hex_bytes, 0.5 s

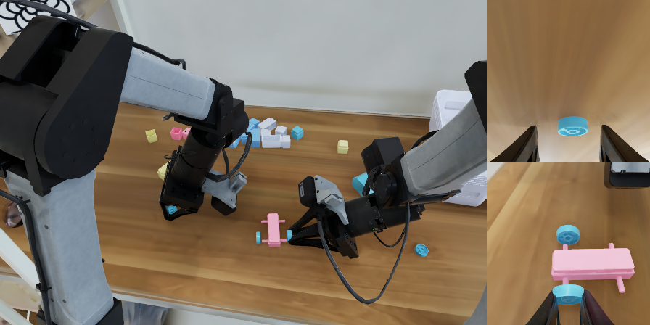R 56 538 334, -88 47 2, 2 0 100, 17. L -164 536 407, -47 88 0, -2 -1 -100, 43. Camera 554, -4 73 69, 100 6 0

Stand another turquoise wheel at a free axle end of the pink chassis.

800800800800800800E117F77FD7FC8008008008EC
